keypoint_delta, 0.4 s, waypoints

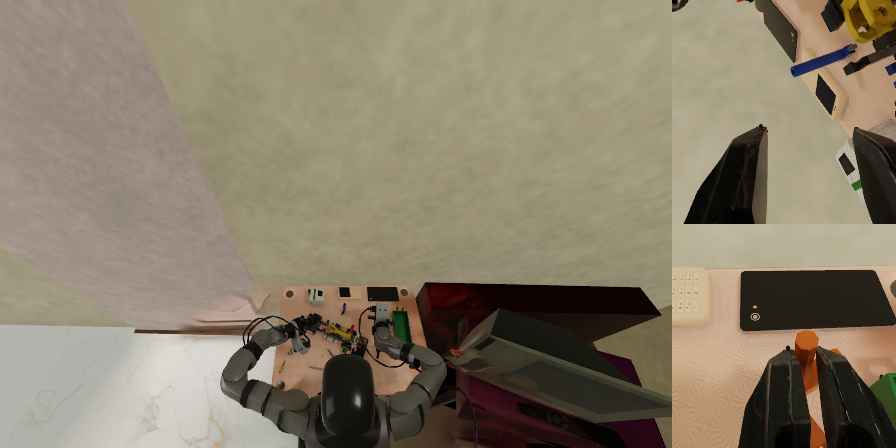R 209 1071 436, 10 49 87, 99 -7 -7, 9. L -55 1008 359, 78 43 45, -47 88 -4, 39. Camera 1145, 2 77 64, 100 -2 0

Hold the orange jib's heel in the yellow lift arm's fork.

R513495475451489499429480515 L539477523518511440502510496
